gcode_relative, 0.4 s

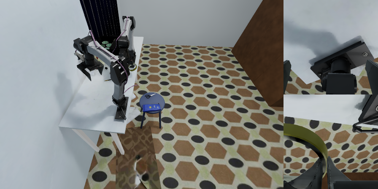R -23 -134 113, -4 -14 -99, 26 -96 13, 5. L 179 214 262, 25 -8 -96, -55 -83 -8, 87. Camera -197 831 846, 5 -63 -78, -100 -7 0

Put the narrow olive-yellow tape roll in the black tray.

T1 G91 G1 X44.6 Y-24.8 Z21.3 A0.2 B-1.8 C-11.1 S0.0
T2 G91 G1 X-36.8 Y-34.4 Z-24.9 A2.6 B3.4 C-10.7 S87.0
